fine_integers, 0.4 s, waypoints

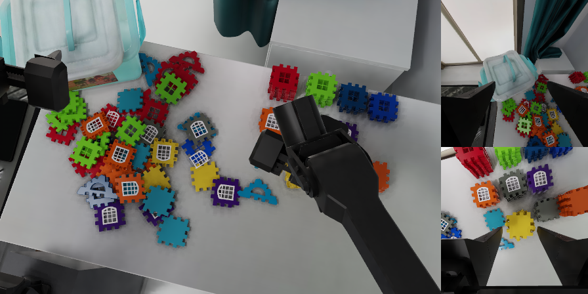R 339 -113 84, 26 -3 -97, -20 -98 -2, 59. L 357 318 282, 78 2 -62, 1 -100 -1, 86. Camera 163 -7 785, 25 6 -97, 25 -97 0
33917,-11263,8402,30935,-3095,4097,5944,35662,31774,28229,-28177,-143,-13583,8600

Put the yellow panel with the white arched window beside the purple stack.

34842,-6324,8337,31283,2926,3844,5922,35661,31772,28239,-28177,-146,-13589,8600
